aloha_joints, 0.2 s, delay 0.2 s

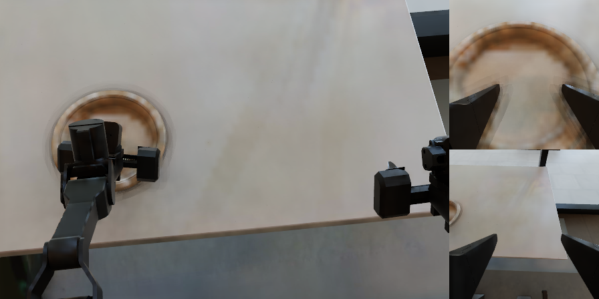R joints 1 71 74 -44 -1 -1, 359 -242 285, 76 3 -65, 4 -100 0, 86. L joints 0 127 81 -1 6 9, 555 239 17, 68 -10 -73, -17 -98 -3, 86. Camera 66 73 1021, 42 -4 -90, -10 -100 0
[0.008, 2.222, 1.413, -0.013, 0.105, 0.155, 1.00, 0.014, 1.242, 1.294, -0.760, -0.009, -0.016, 1.00]

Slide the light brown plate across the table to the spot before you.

[-0.050, 2.211, 1.387, -0.004, 0.071, 0.109, 1.00, 0.014, 1.242, 1.294, -0.760, -0.009, -0.016, 1.00]
